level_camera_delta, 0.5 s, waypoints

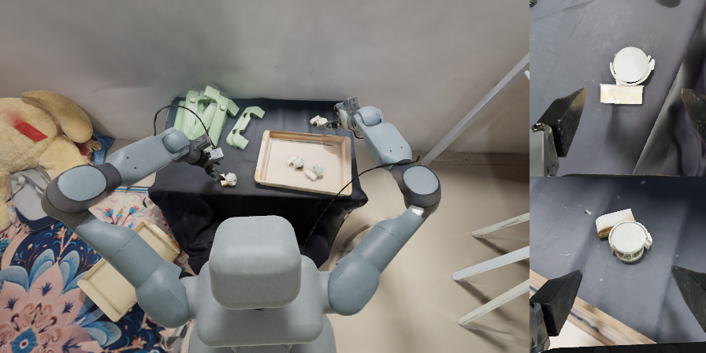R 301 1048 848, -24 79 57, 92 0 38, 76. L -181 1039 587, 40 91 15, 36 0 -93, 77. Camera 1525, 0 88 48, 100 0 0

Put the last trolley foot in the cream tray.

R507501514500496499501 L500500500500500500499
